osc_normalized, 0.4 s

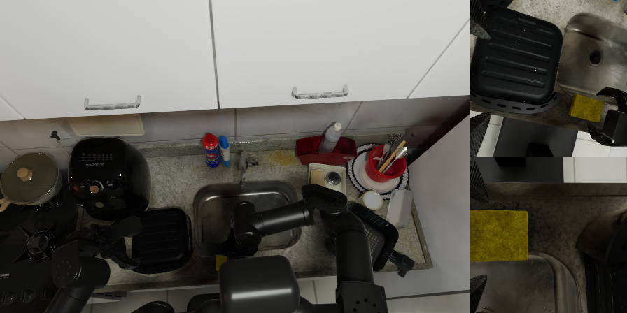R 236 52 35, 1 18 -98, 100 -4 1, 91. L 263 341 241, 9 -33 -94, -96 -27 0, 90. Camera 40 38 1377, 42 -2 -91, -6 -100 0

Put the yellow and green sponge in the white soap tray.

[-0.003, -0.001, -0.052, 0.000, 0.000, 0.000, -0.90, 0.000, 0.000, 0.000, 0.000, 0.000, 0.000, -0.91]
